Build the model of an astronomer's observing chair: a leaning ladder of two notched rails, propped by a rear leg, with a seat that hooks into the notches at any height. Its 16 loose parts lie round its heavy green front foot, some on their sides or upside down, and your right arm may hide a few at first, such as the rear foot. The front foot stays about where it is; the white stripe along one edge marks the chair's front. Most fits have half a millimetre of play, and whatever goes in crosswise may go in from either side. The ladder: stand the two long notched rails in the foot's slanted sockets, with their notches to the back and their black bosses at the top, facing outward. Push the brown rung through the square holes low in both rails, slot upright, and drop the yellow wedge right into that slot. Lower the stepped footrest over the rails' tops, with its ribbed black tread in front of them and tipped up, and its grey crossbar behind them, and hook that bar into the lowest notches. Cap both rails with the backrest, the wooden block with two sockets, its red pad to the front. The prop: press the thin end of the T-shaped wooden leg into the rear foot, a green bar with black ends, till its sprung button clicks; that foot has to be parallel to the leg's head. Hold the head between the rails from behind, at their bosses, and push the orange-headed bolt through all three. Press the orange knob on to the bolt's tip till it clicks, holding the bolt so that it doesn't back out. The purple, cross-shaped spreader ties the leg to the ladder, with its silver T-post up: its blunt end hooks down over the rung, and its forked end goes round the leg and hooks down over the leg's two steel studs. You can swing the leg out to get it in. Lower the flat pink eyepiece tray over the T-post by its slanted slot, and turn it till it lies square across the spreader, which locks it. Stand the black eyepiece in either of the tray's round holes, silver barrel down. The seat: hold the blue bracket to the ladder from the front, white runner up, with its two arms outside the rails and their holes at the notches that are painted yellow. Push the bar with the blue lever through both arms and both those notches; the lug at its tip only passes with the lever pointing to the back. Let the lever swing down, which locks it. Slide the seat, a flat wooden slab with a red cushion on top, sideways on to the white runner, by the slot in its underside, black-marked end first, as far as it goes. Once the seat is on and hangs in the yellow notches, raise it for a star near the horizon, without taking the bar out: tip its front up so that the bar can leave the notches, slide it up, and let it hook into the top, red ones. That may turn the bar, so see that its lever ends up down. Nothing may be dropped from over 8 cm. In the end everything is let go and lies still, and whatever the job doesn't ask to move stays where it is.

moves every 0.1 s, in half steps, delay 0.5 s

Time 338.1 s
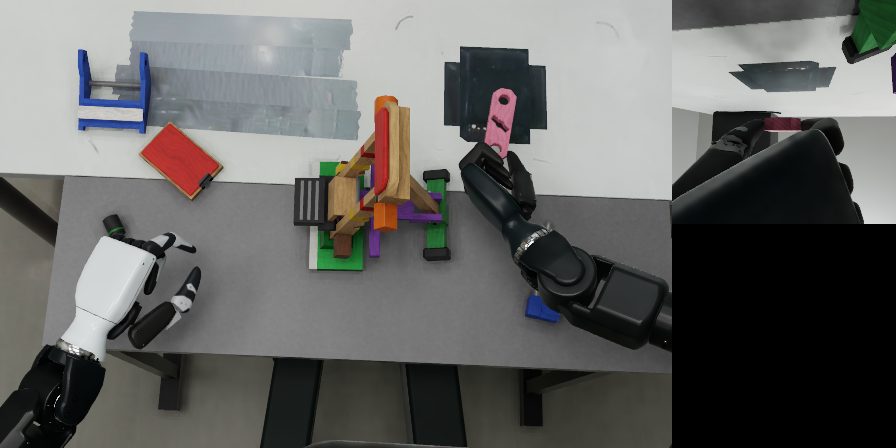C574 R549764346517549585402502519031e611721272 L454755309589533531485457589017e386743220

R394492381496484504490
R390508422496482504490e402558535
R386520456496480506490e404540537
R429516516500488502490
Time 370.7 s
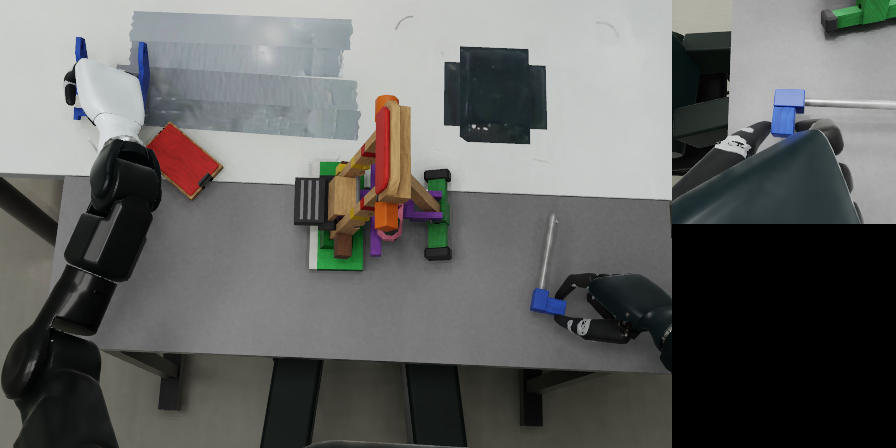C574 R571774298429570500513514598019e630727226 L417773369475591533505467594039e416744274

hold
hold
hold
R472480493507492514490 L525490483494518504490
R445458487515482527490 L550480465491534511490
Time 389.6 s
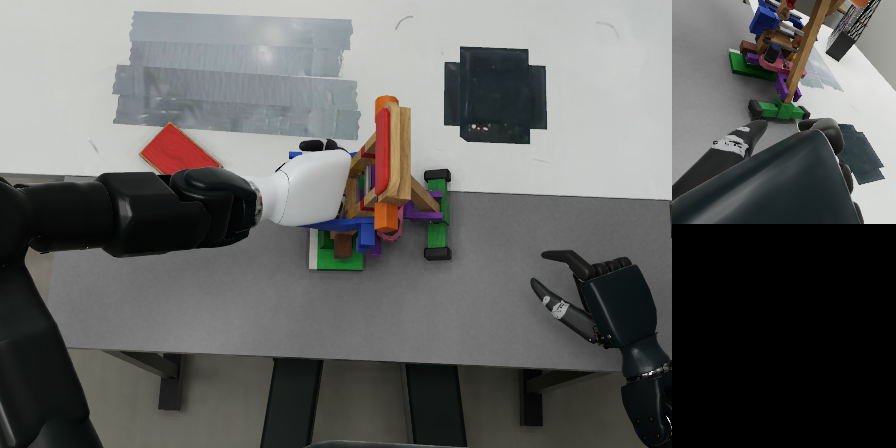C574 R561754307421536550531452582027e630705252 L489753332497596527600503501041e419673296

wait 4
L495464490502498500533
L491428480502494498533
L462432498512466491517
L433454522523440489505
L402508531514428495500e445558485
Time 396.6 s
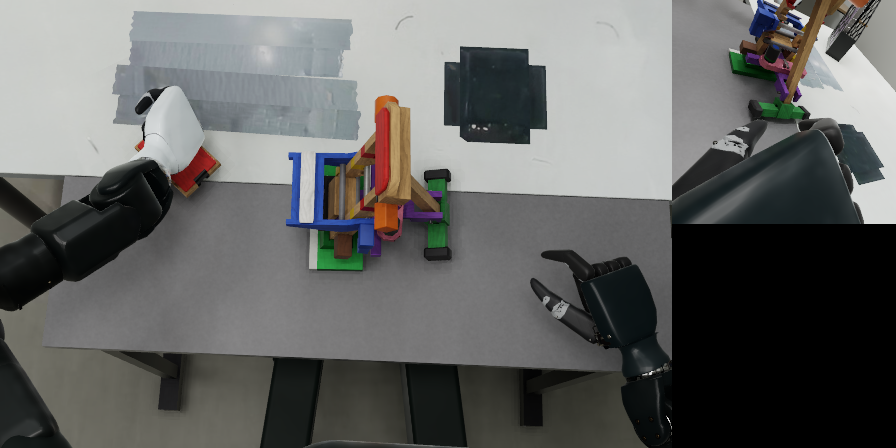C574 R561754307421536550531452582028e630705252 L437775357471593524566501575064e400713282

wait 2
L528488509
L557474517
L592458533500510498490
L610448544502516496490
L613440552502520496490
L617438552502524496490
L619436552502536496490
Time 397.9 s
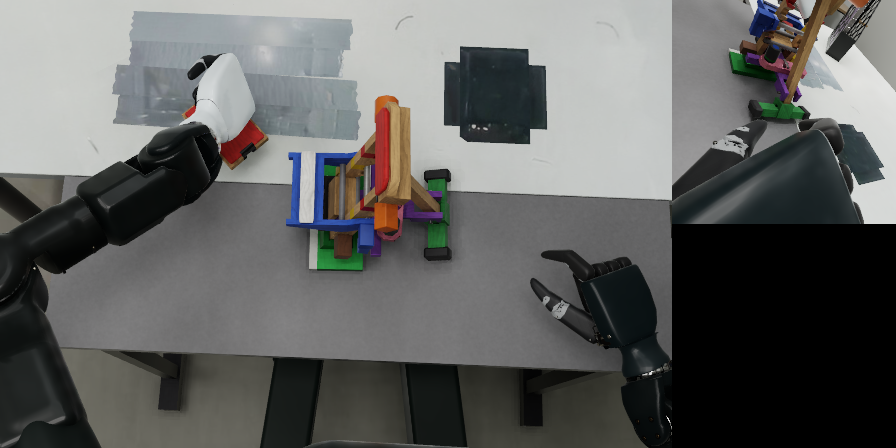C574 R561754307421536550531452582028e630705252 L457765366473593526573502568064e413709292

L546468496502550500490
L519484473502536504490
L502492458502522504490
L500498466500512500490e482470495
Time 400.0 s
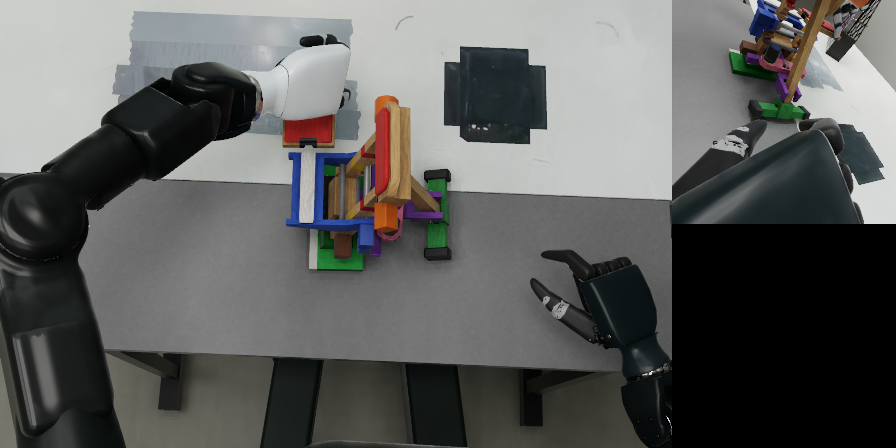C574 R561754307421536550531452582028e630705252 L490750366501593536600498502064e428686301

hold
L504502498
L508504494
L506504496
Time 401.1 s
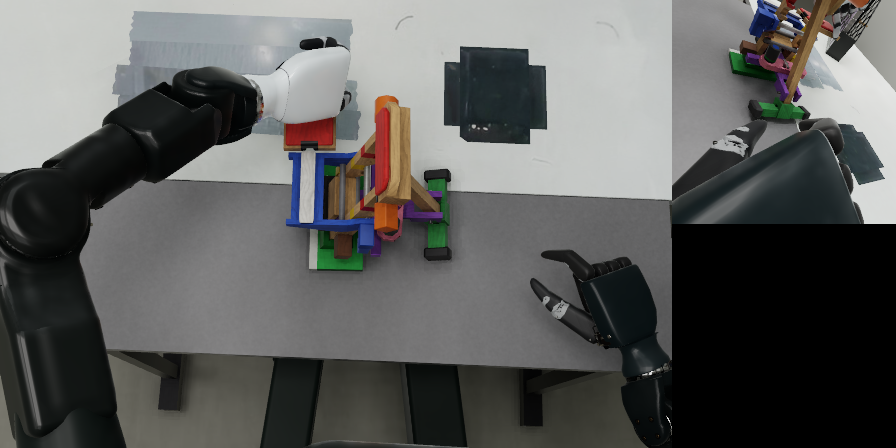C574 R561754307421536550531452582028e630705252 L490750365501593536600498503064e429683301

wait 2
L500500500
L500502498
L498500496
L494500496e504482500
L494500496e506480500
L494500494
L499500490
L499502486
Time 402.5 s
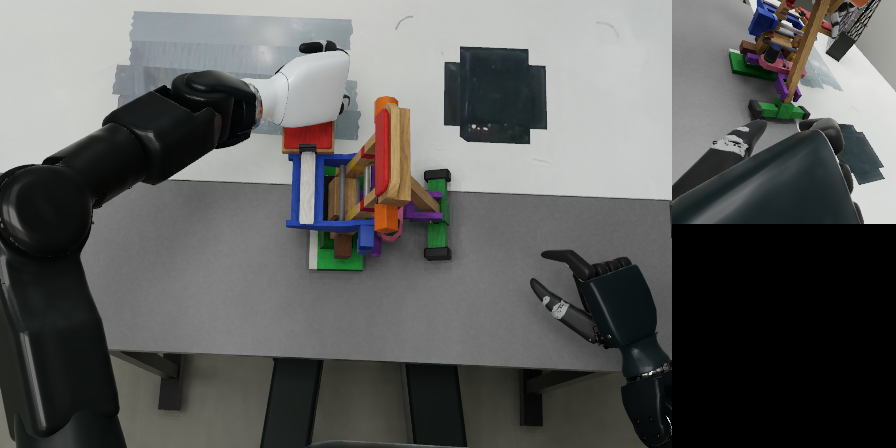C574 R561754307421536550531452582028e630705252 L490750364501593537600499502064e430680301

L500502496
L500502496
hold
L500502496498498500490
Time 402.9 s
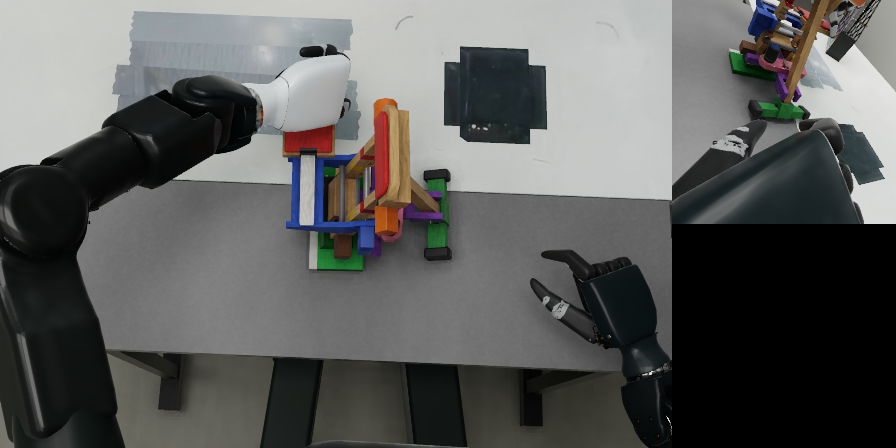C574 R561754307421536550531452582028e630705252 L490750363500593537600499502064e429679300

L500502494
L499502490
L499504488
L501504482
L503504480
L503506480e502488498
L505506484e506488500
L507504486
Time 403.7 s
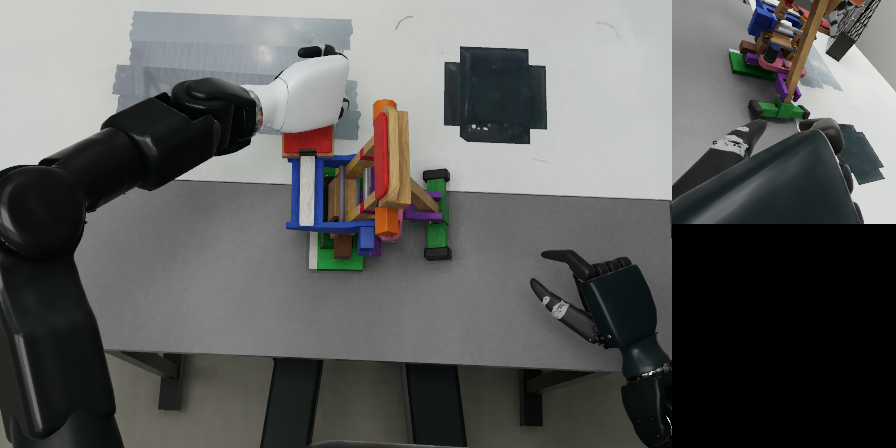C574 R561754307421536550531452582029e630705252 L489750362500593538600499504064e429679300

L509504487
L509506487
L509504489
L509506489
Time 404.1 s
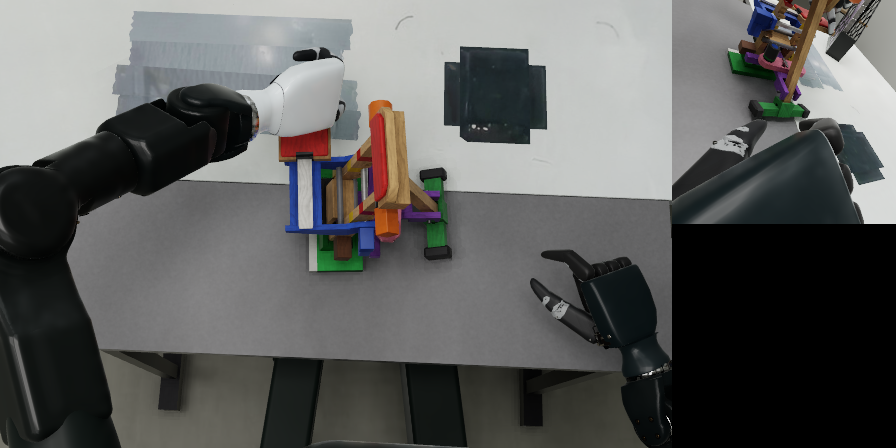C574 R561754307421536550531452582029e630705252 L488749361499592538600499506064e427678300

L508504492
L506502496
hold
hold
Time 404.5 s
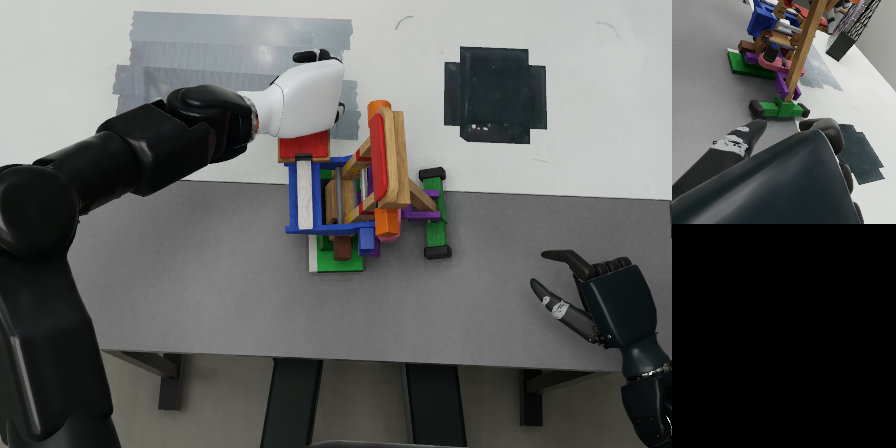C574 R561754307421536550531452582029e630705252 L488749361499592538600499505064e428677300

R481494487502478496474
R463488476504458494474
R454482462507442488493
R447478451513432479506e506468496
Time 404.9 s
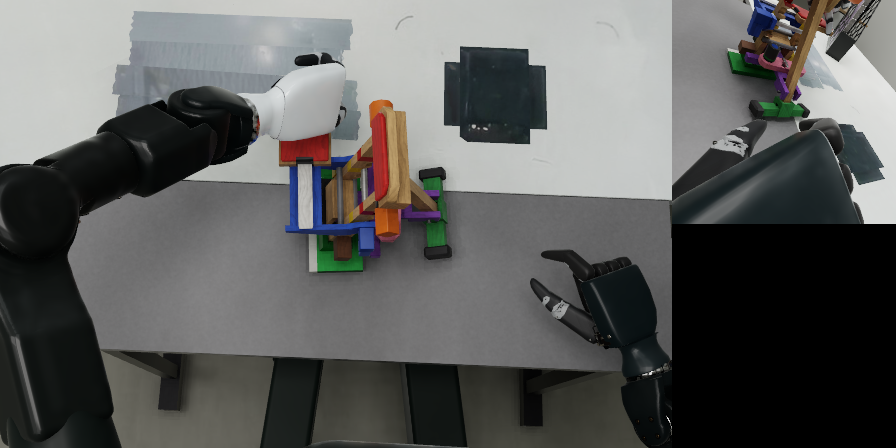C574 R561754307421536550531452582029e630704252 L488750360499593537600499504064e428677300

R441474449517430475505e502468504
R439470451521432475500
R434472455528434468500
R430472462534436466500
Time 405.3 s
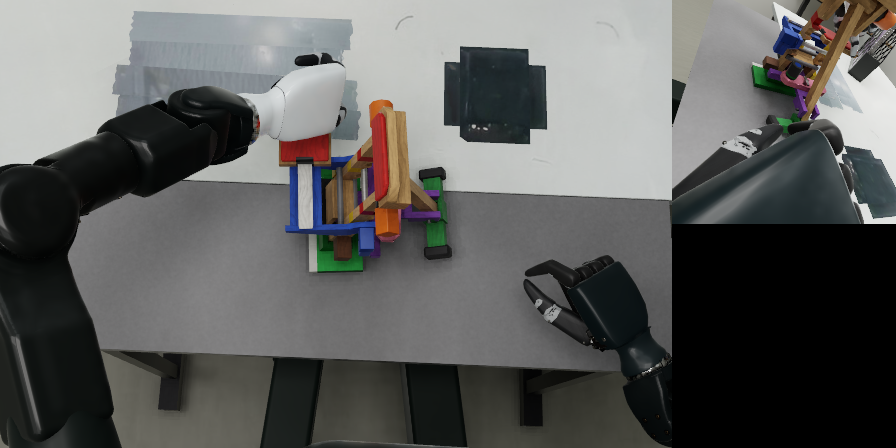C574 R554753302413537533511451586003e630702253 L488750360499593537600499504064e428677300

R424470466540438466500
R422472472544442464500
R423476482550448463500
R421478486556452463500
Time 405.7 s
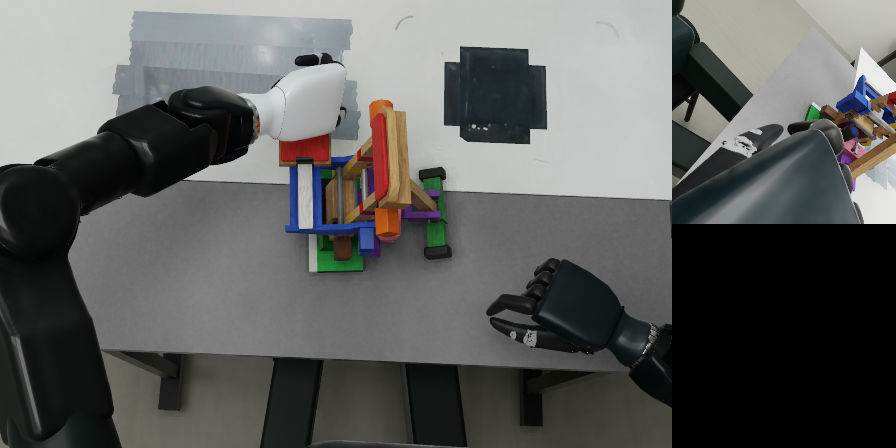C574 R542750290415553493460445573003e629695256 L488750360499593537600499504064e428677300

R419482492562458465500
R417484492566462466500
R420492498569470470500e398506580
R422498502569474474500e388532576
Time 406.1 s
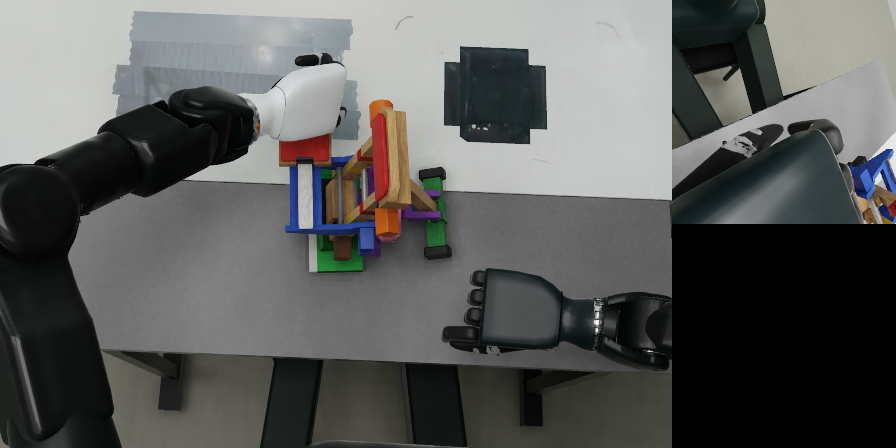C574 R529747283440577480422447533003e622688268 L488750360499593537600499504064e428677300

R424510508567484482500
R424518510569488486500
R431530518568494490500e380622538
R433538526568498494500e402650511
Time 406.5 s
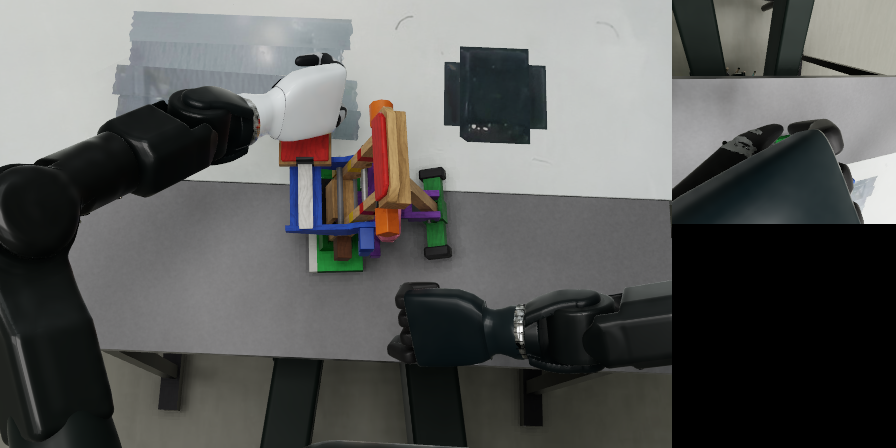C574 R515746284467594509406468491003e606682284 L488750360499593537600499504064e428677300

R444548541566508504500
R449552551567510510500
R463554556557514513500
R475550561549516515500e501630440
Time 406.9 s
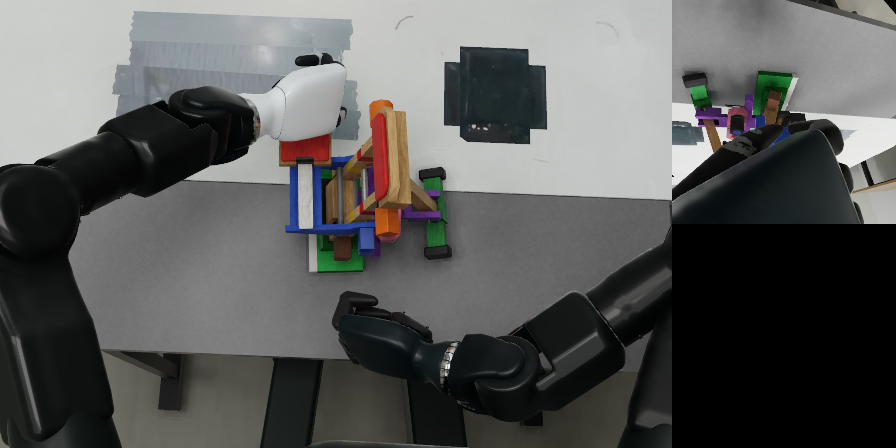C574 R502745292477578559404492473003e584693296 L488750360499593537600499504064e428677300

R487536561535514514500e515602443
R505542558519516511500
R504520534510508507500
R503508512
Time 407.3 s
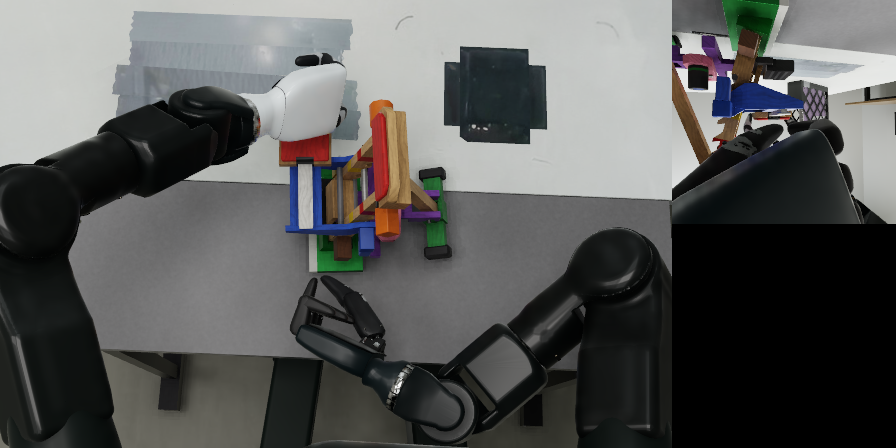C574 R491749303478535591403499477003e572718294 L488750360499593537600499504064e428677300

hold
hold
hold
R498500504 L498500500
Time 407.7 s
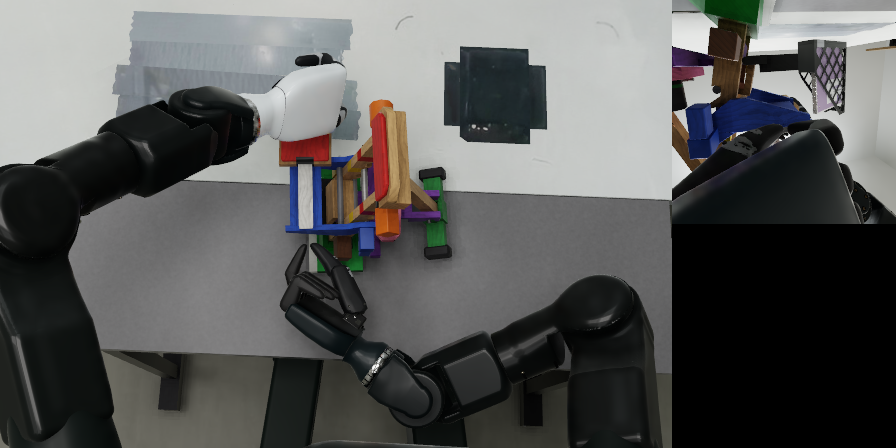C574 R489755315484510598401494485003e572734286 L488750360499593537600499504064e428677300

R498500508 L498500500500498500490
R501500512
R501500512 L498500500500496500490
R501500510e508508494 L498500498
R500500508e508508494 L498500496
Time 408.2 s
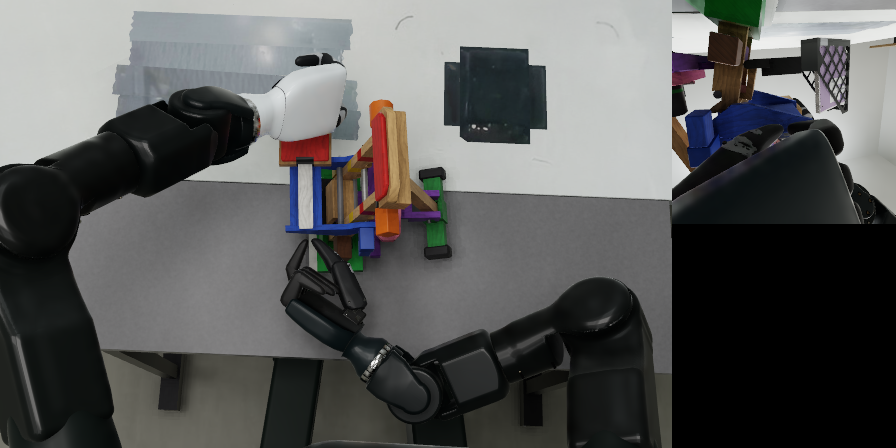C574 R489755315484509598401494485003e572735286 L488750360499593537600499504064e428677300

R504502506 L499500490
R504504504 L499500484
R504502502 L499502488
R504502502 L499502486
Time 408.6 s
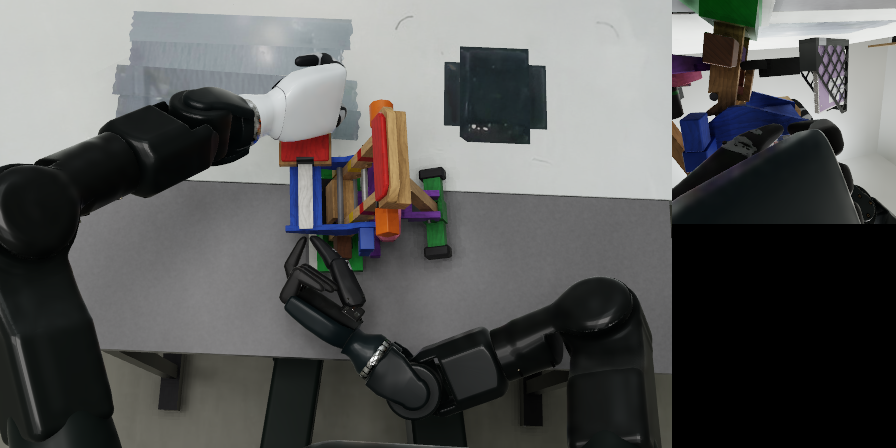C574 R488755317483509598402493484003e572735286 L488750360498593537600500505064e428677300

R504502504 L499502484
R504502502 L499502482
L499502488
L500502494
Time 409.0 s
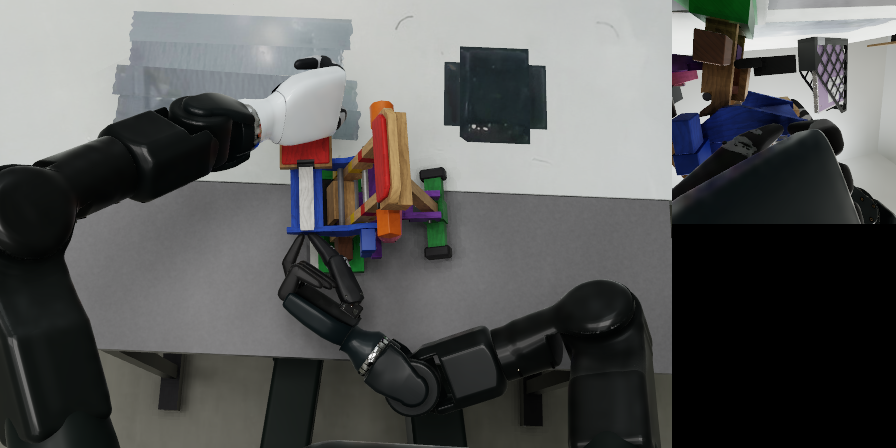C574 R488755317483509598402492484003e572736285 L488750359498592538600499506064e427676299

L498502494
L498502494
L498502496
L498502496
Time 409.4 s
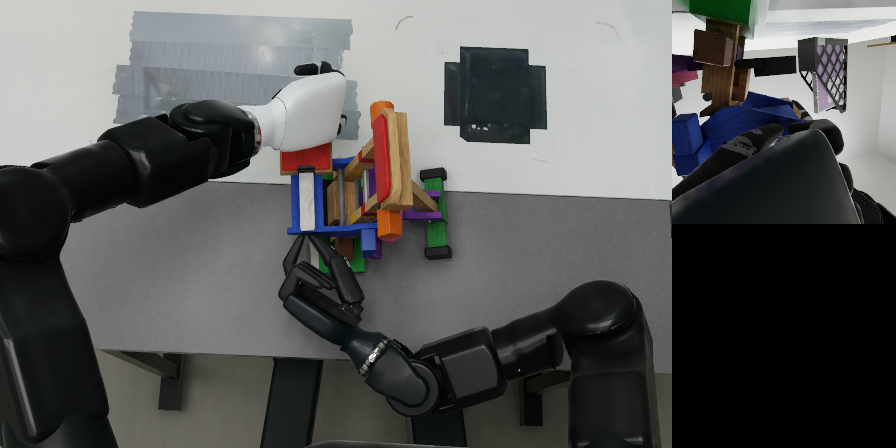C574 R488755317483509598402493484003e572736285 L488750357499593538600499506064e426676299

L498504496
L498504496
L498502496
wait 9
R500500502
R500500504 L498500500
R500500504 L498500494
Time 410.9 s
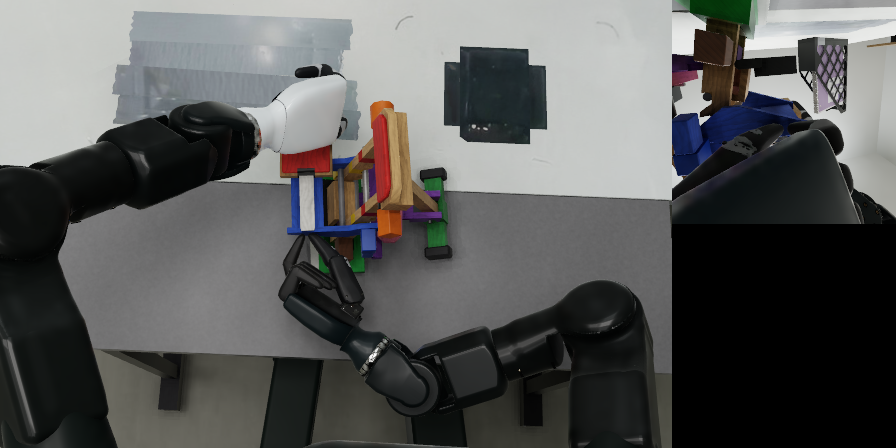C574 R488755317483509598402493484003e573736285 L488750356499593537600499506064e426676299

R498500504 L497500490500498500490
R500500504 L497502484
L497500486
L497500490
L498500492
L497500490
L497500488
L498500492
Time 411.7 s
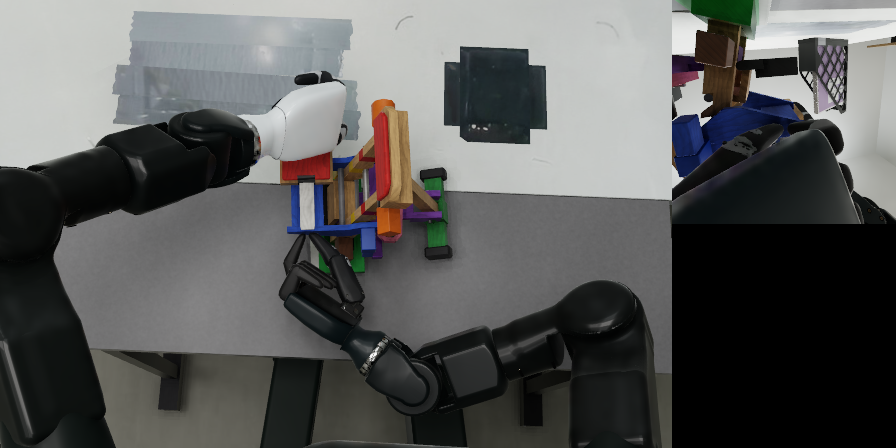C574 R488756317483509598402494484003e573736285 L488750353499593536600499506064e425675299

hold
hold
hold
L496500502
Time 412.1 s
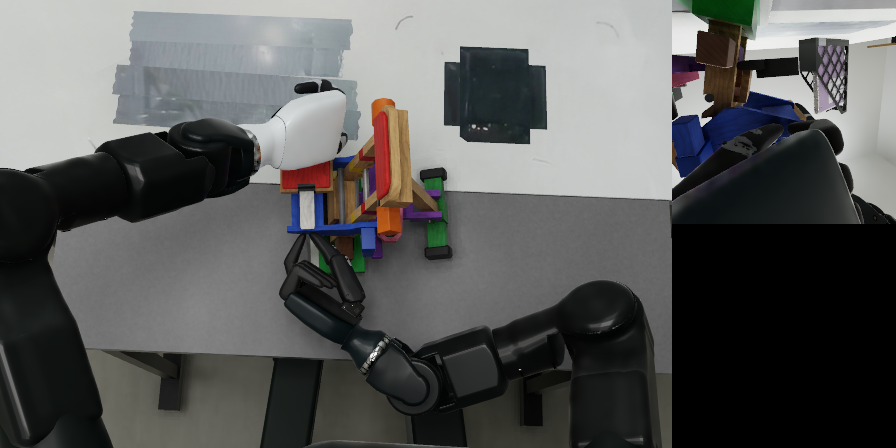C574 R488756318483509598401494484003e573735285 L488750351499593536600499506064e424675298

hold
L498500504
L496500504
L496500504
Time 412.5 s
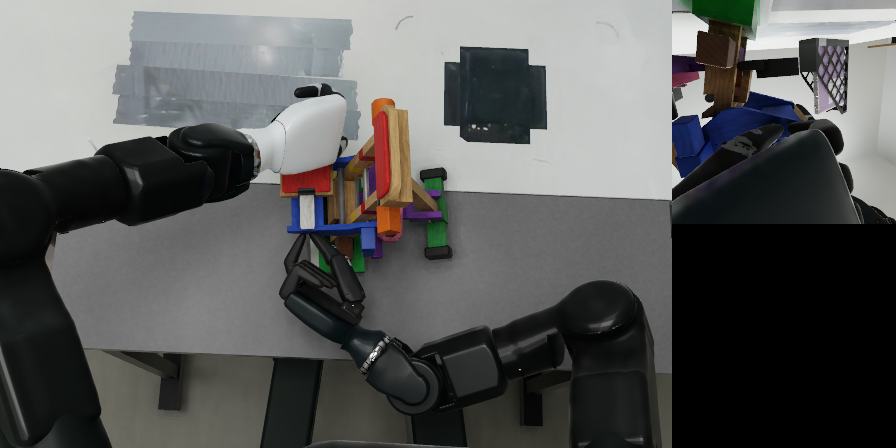C574 R488756318484509598401494484003e573735285 L488750350499593536600499506064e423675298

L498500502
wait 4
L498500498
L498498494
L497498484
L499498478
L497498480
L497498484
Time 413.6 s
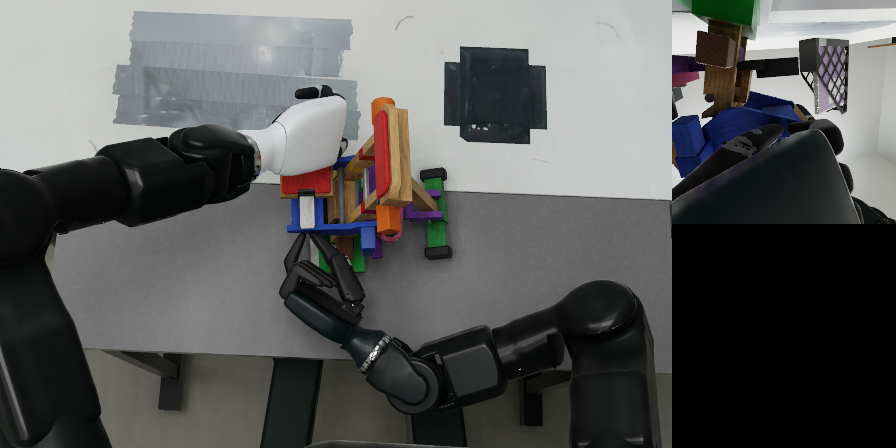C574 R488756318484509598401494484003e573735285 L488750349499593536600499506064e423675298

L499498486
L499498486
L497498486
L499498486e484510497
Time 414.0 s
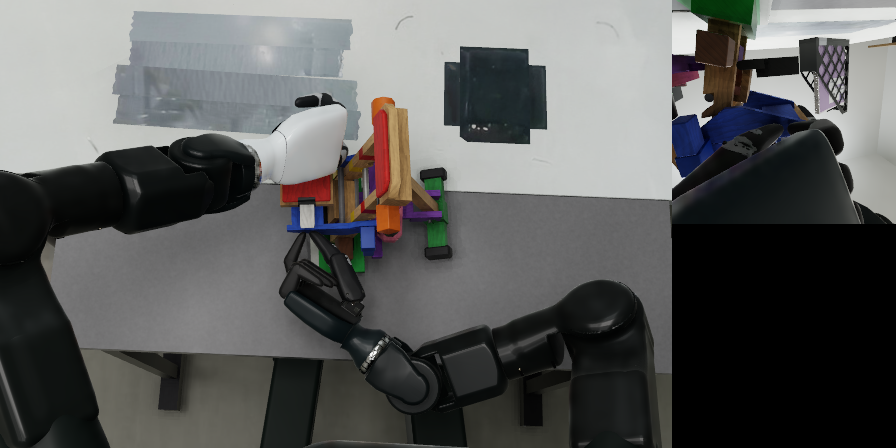C574 R488755318484509598401494484003e573735285 L488750346498593536600499506064e422674297

L500498492e486512497
L500496498
hold
hold
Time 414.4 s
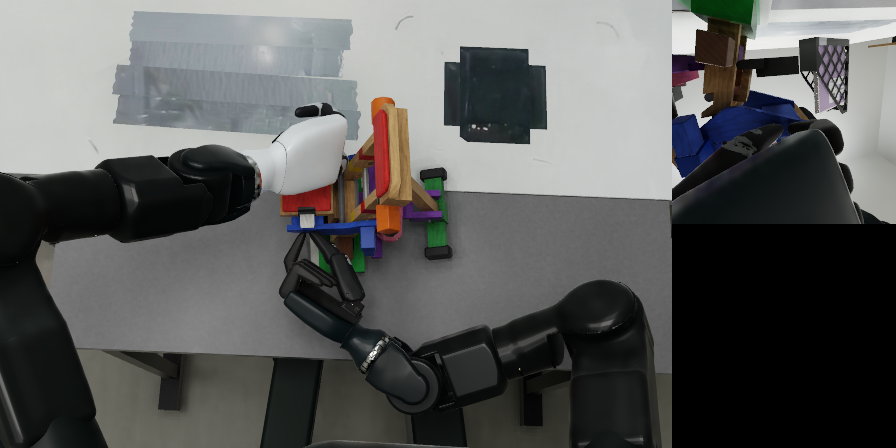C574 R488755318484509598401494484003e573735285 L488750343498593536600499507064e421674297

hold
hold
hold
hold
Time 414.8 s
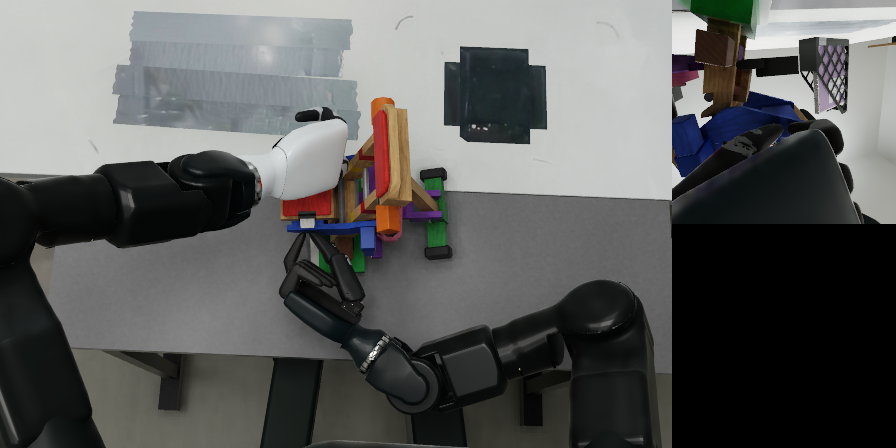C574 R488755318484509598401493484003e573735285 L489750342498593537600499507065e420675297

hold
L500500498
L500500494
L499500490
